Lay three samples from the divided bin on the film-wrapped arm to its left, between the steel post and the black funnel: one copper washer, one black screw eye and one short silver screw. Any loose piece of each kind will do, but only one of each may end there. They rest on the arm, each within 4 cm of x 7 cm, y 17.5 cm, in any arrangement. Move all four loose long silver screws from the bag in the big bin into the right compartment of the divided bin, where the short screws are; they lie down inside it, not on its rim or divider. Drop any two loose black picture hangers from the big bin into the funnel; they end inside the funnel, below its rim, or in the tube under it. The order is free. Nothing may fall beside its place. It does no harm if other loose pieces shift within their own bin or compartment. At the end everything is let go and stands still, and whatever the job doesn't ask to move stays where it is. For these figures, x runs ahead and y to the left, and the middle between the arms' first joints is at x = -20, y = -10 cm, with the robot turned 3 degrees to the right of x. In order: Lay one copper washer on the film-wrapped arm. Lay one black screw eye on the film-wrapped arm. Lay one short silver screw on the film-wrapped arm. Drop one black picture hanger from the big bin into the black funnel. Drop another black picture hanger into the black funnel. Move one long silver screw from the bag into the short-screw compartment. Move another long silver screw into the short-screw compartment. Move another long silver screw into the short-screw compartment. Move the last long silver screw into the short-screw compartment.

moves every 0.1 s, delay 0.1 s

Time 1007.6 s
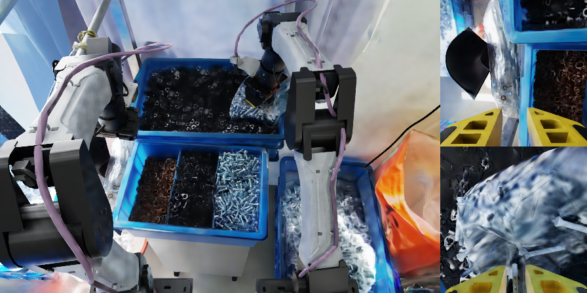C557 R522662391484598506568507573013 L443646351485596522599516495020

R501505497
R501505497
R501505497
R500505497
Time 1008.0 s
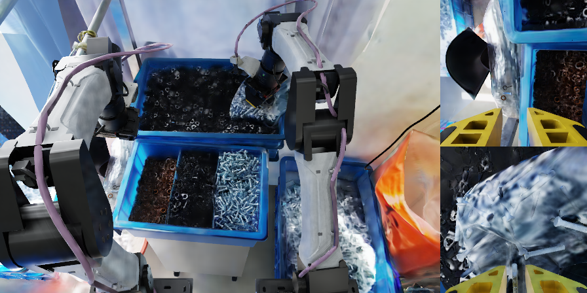C557 R522662392483598506568507573013 L443646351485596522599516495020

R500505497
R500505497498500499495
R500505497498500499495
R500505497498500499495
R500505496498500499495
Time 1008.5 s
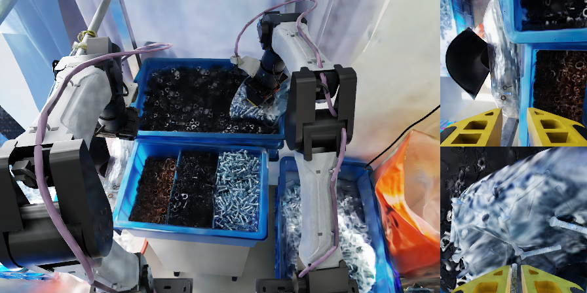C557 R523662392485599507568505573005 L443646351485596522599516495020

R499504495498499500495
R500504495
R501504496
R501505496
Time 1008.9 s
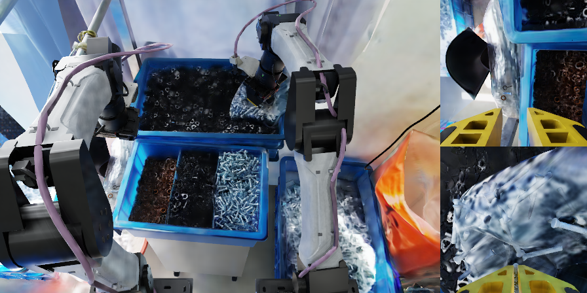C557 R522662392485599507568505573003 L443646351485596522599516495020

R501504496497499500506
R501504496
R501504496
R501504497
R501504497
R501497498
R501489500
R502479499
R503470499
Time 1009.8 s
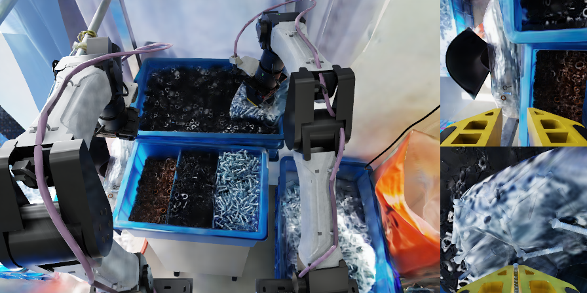C557 R522662392485599504568507573003 L443646351485596522599516495020

R503471499
R503475500
R502483499
R502485501
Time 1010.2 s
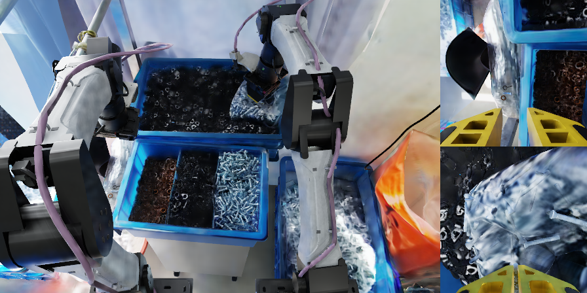C557 R522659391486599502568508573003 L443646351485596522599516495020

R502485504504500501500
R502485505504500501500
R501485505504500501500
R500486505504499501500
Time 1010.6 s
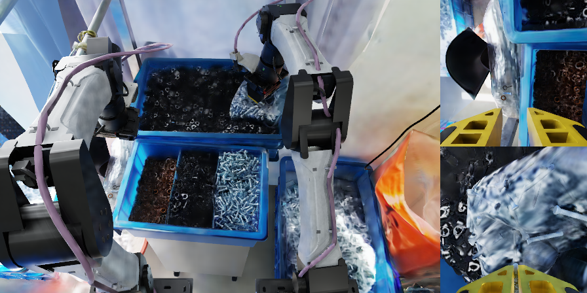C557 R522657391486599502568508573003 L443646351485596522599516495020

R500491503503499501500
R500494501
R500495500
R500495500
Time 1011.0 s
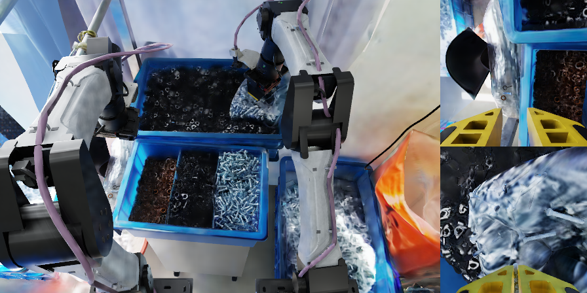C557 R522656392486599504567507574003 L443646351485596522599516495020

R500495500
R500495500
R499496499
R499496499
R499498499
